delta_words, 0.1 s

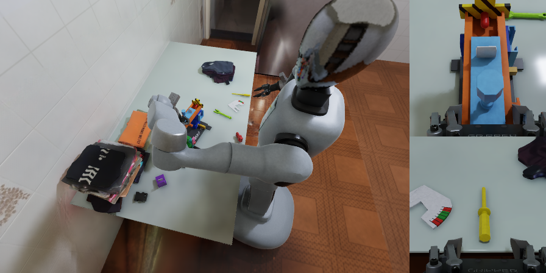R 376 998 1082, -80 57 20, 24 0 97, 61. L -117 852 696, 24 86 44, 87 1 -49, 60. Camera 1041, 0 82 57, 100 0 0

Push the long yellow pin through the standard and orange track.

R left 2 tipaway 0 close 1 L left 1 down 2 near 1 tipaway 0 close 40
